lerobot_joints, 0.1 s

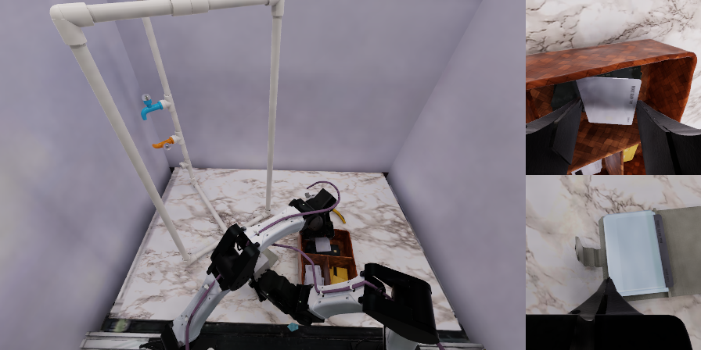R joints 70 106 44 32 21 11, 199 99 35, 61 64 -48, 72 -69 -1, 0. L joints -50 135 121 -42 1 -49, 345 -152 81, 34 -42 -84, -10 -90 42, 53. Camera -85 68 834, 71 0 -71, 2 -100 1
{"right_j1.pos": 70.5, "right_j2.pos": 105.7, "right_j3.pos": 44.1, "right_j4.pos": 31.6, "right_j5.pos": 21.2, "right_j6.pos": 11.0, "right_grip.pos": 0, "left_j1.pos": -50.1, "left_j2.pos": 134.7, "left_j3.pos": 120.7, "left_j4.pos": -42.4, "left_j5.pos": 0.6, "left_j6.pos": -49.3, "left_grip.pos": 60}

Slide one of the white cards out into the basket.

{"right_j1.pos": 70.6, "right_j2.pos": 107.0, "right_j3.pos": 43.9, "right_j4.pos": 26.7, "right_j5.pos": 20.9, "right_j6.pos": 11.0, "right_grip.pos": 0, "left_j1.pos": -50.5, "left_j2.pos": 135.2, "left_j3.pos": 116.9, "left_j4.pos": -35.7, "left_j5.pos": 2.0, "left_j6.pos": -47.7, "left_grip.pos": 54}
